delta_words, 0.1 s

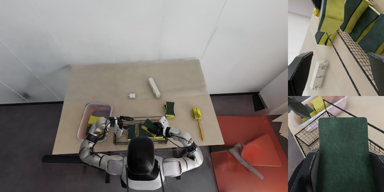R 28 936 323, -84 40 37, 51 33 79, 51. L -100 913 337, 86 49 15, -39 81 -45, 65. Camera 1110, -2 86 50, 100 2 0

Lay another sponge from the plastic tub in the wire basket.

R left 16 down 21 away 5 tipaway 2 cw 9 tipright 2 close 15 L left 28 down 10 away 20 tipnear 3 ccw 8 tipleft 7 open 3
